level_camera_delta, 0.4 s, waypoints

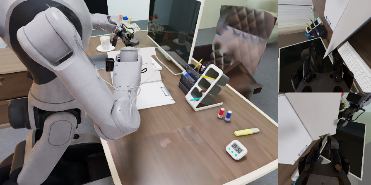R -55 469 923, -4 48 87, -3 -88 48, 16. L -34 489 1159, 58 42 -69, -27 91 33, 51. Camera 675, -1 59 81, 100 1 0

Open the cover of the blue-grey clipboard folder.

R523528466486496498499 L492540531500499501499
